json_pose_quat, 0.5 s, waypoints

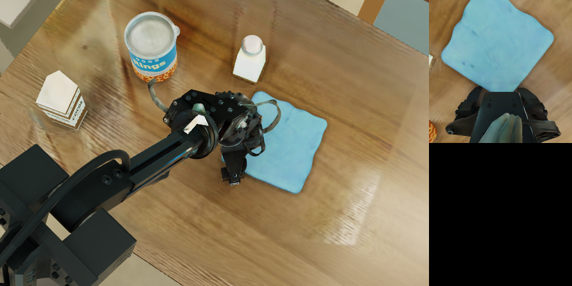R 312 -50 13, 2 -1 -100, -73 -68 -1, 51. Camera 119 -157 765, 24 16 -96, 55 -83 0
{"arm": {"position": [0.312, -0.050, 0.013], "rotation": [0.000, -0.916, 0.401, -0.013], "gripper": 0.051}}

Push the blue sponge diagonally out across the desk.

{"arm": {"position": [0.329, -0.075, 0.032], "rotation": [-0.006, -0.917, 0.400, -0.007]}}
